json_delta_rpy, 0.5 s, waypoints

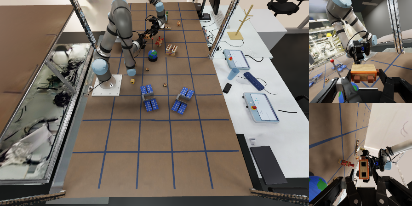R 345 54 188, 43 88 -20, -14 29 95, 55. L 358 90 182, -58 -80 -12, -75 59 -31, 75. Camera 434 -1131 991, -1 49 -87, 100 -1 -1

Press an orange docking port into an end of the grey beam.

{"right": {"position": {"x": -3.0, "y": -5.7, "z": 2.4}, "rotation": {"roll": -0.1, "pitch": -0.1, "yaw": 0.0}}, "left": {"position": {"x": 0.2, "y": 0.2, "z": -0.1}, "grip": 0.40}}
